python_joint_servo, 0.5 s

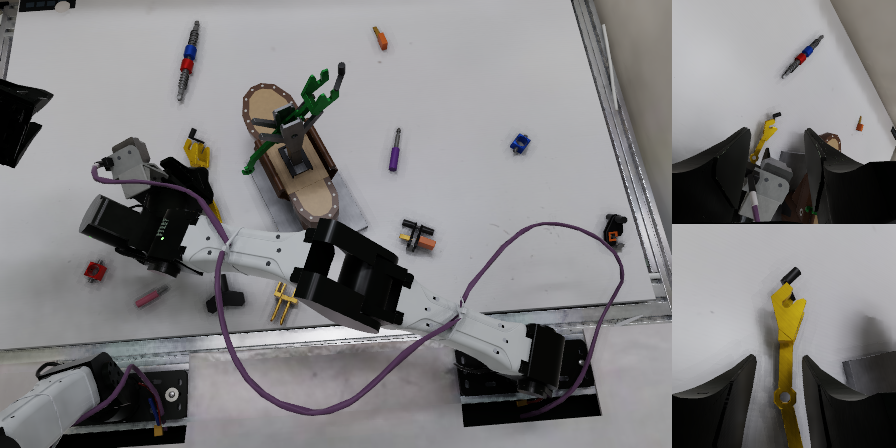R joints 69 156 133 -25 61 17, 348 199 32, 93 -2 -36, 15 -89 42, 39. L joints 13 69 66 -34 6 -46, 350 341 250, 81 8 -59, 51 -59 63, 47. Camera -30 -28 804, 33 -1 -94, -7 -100 -1
right.servo_j([1.201, 2.728, 2.315, -0.430, 1.068, 0.303])
right.gripper.move(0.039)
left.servo_j([0.229, 1.200, 1.152, -0.587, 0.102, -0.803])
left.gripper.move(0.047)

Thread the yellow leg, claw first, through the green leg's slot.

right.servo_j([1.192, 2.742, 2.299, -0.474, 1.118, 0.325])
right.gripper.move(0.038)
left.servo_j([0.226, 1.199, 1.157, -0.583, 0.099, -0.802])
